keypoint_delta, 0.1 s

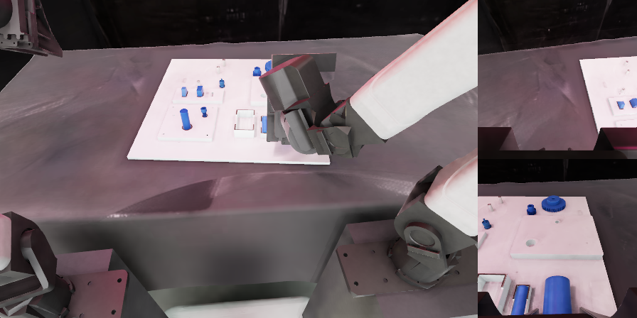R 90 374 427, 2 44 90, 100 -1 -2, 47. L -333 219 463, 13 59 80, 99 -1 -15, 26. Camera 393, -2 73 68, 100 3 0

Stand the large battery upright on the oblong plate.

R499499500504499501495500501 L500500500505500500496500501
